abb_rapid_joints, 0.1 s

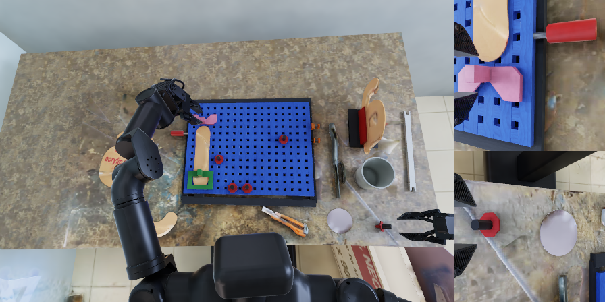R joints 96 -71 -65 -75 -30 -47 75, 166 -540 76, 2 53 -84, 100 -3 0, 42. L joints 74 163 26 -44 -104 5 63, 609 208 80, -1 -35 -94, 100 -2 0, 42. Camera 145 -14 1127, 28 9 -95, 1 -100 -9
T_ROB_R: MoveAbsJ [96.1,-70.7,-65.0,-75.4,-30.0,-47.4,75.5], vmax, fine, tool0;
T_ROB_R: g_MoveTo 42.3;
T_ROB_L: MoveAbsJ [73.8,162.6,25.8,-43.8,-104.4,5.4,62.6], vmax, fine, tool0;
T_ROB_L: g_MoveTo 42.0;

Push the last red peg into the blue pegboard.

T_ROB_R: MoveAbsJ [96.2,-71.0,-64.3,-75.4,-29.7,-47.6,74.8], vmax, fine, tool0;
T_ROB_L: g_MoveTo 42.7;
